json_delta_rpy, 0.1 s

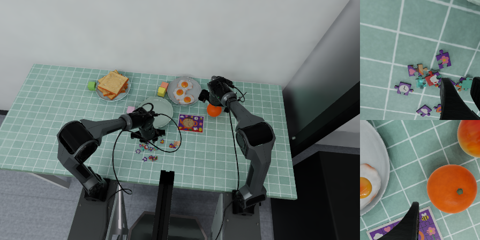R 404 -168 101, 23 -10 -97, -40 -92 0, 99. L 216 118 47, -1 1 -100, 21 -98 -1, 24. Camera -153 -37 979, 46 3 -89, 9 -100 2

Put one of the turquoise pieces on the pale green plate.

{"right": {"grip": 1.00}, "left": {"position": {"x": 0.6, "y": 6.4, "z": -1.6}, "rotation": {"roll": 0.0, "pitch": 0.2, "yaw": 1.1}}}
